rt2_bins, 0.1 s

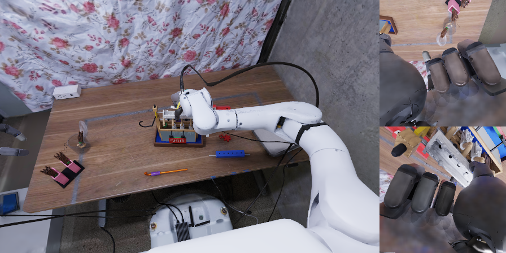R 568 -9 206, -2 -1 -100, -98 22 2, 27, tips -45 -137 236, -46 -176 241, -20 -140 138, -1 -141 133, 16 -150 128. L 360 444 424, -8 -37 -93, 81 52 -27, 60, tips -91 129 214, -93 203 219, -43 153 124, -25 150 119, -9 162 112. Camera 41 38 878, 56 -10 -83, -18 -98 0

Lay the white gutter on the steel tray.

0 127 126 128 129 127 131 255 128 128 128 128 128 128 128 128 128 128 128 128 128 128 128 128 128 128 128 128 128 95 128 128 128 128 128 128 128 128 128 128 128 128 128 128 128
